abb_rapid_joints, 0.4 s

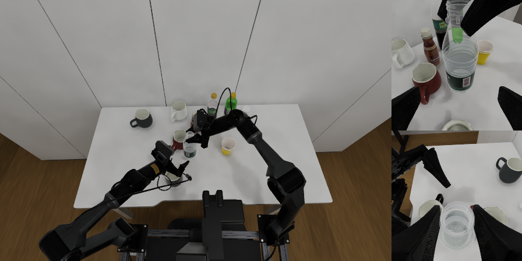R joints 29 105 -103 47 67 -67, 327 47 280, 1 80 -60, 100 -3 -4, 37. L joints -39 61 -43 2 16 2, 269 99 219, 64 -57 -52, -66 -75 0, 100. Camera -92 48 991, 53 -3 -85, -2 -100 2
T_ROB_R: MoveAbsJ [29.3,105.2,-103.0,47.4,66.7,-67.2], vmax, fine, tool0;
T_ROB_R: g_MoveTo 36.8;
T_ROB_L: MoveAbsJ [-39.2,60.6,-42.8,2.0,16.4,2.0], vmax, fine, tool0;
T_ROB_L: g_MoveTo 99.8;

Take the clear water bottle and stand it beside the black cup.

T_ROB_R: MoveAbsJ [29.3,104.8,-103.0,47.4,66.5,-67.2], vmax, fine, tool0;
T_ROB_R: g_MoveTo 0.0;
